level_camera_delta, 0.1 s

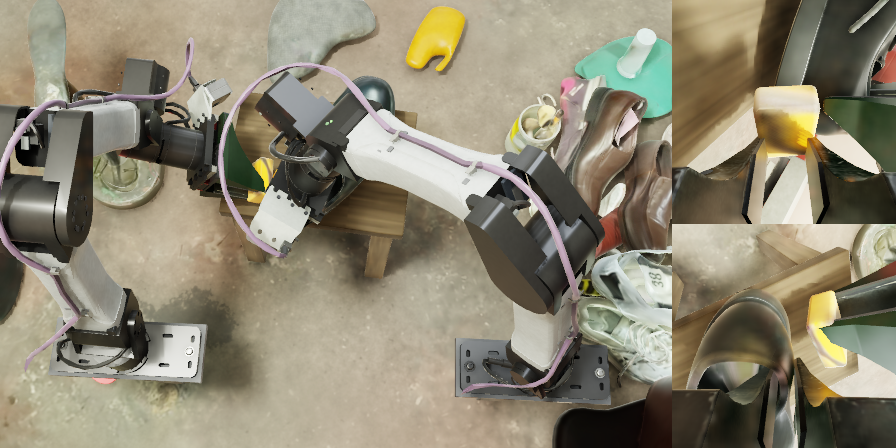R -62 935 357, -41 91 -8, -84 -34 42, 13. L -118 956 359, 86 50 -1, 50 -86 -1, 30. Camera 1292, 0 95 30, 100 0 0

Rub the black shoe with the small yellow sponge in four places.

R501504487497495502487 L499494492500500500488
